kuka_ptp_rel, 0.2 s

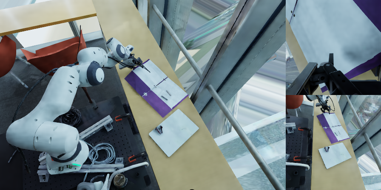R joints 62 84 -17 -49 -27 132 14, 559 560 44, 54 -24 -80, -73 34 -60, 60. Camera 290 -291 1107, 17 48 -86, 94 -33 0

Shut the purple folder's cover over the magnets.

PTP_REL {A1 -0.31, A2 -5.03, A3 0.10, A4 -4.63, A5 0.77, A6 -1.59, A7 0.92}
GRIP(53.2)
